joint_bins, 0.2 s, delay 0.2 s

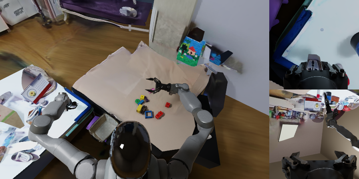R joints -153 -51 101 50 -71 -27 79, 624 -80 312, 6 99 12, -99 7 -10, 96. L joints 135 30 -67 -62 67 -37 0, 585 582 -2, 36 8 -93, -9 99 5, 40. Camera -92 -14 1265, 57 2 -82, 3 -100 0

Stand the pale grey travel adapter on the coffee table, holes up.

128 128 128 128 128 128 128 255 144 134 127 137 124 139 124 0
